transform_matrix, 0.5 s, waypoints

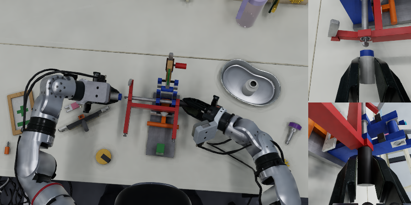R 326 -69 76, 46 85 -24, 52 -4 85, 18. L 336 119 79, 12 -75 -65, -96 7 -26, 18. Camera 68 2 925, 29 1 -96, 5 -100 0
right matrix: -0.722 0.519 0.458 0.326 0.518 -0.035 0.855 -0.069 0.460 0.854 -0.243 0.076; gripper: 0.018
left matrix: -0.244 -0.962 0.121 0.336 -0.660 0.073 -0.747 0.119 0.710 -0.262 -0.653 0.079; gripper: 0.018

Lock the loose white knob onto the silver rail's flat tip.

right matrix: -0.722 0.518 0.458 0.326 0.517 -0.036 0.855 -0.069 0.459 0.855 -0.242 0.076; gripper: 0.013
left matrix: -0.246 -0.960 0.135 0.336 -0.663 0.065 -0.746 0.115 0.707 -0.273 -0.653 0.081; gripper: 0.011
